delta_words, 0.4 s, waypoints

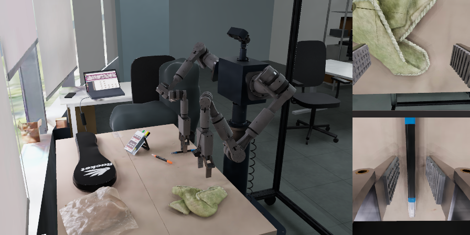R 44 824 1733, 0 100 1, 29 1 -96, 30. L 124 734 1305, 2 100 -1, -30 1 95, 81. Camera 847, 0 34 94, 100 0 0

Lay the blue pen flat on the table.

R right 1 down 6 near 1 tipaway 0 close 28
